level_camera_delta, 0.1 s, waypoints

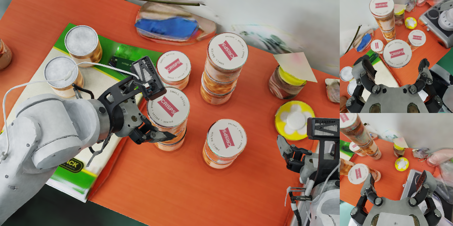R 281 826 205, 2 56 83, 100 1 -3, 120. L -23 792 257, 68 63 36, 46 1 -89, 119. Camera 1051, 0 95 30, 100 0 0

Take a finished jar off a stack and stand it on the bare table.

L516540506499501500502
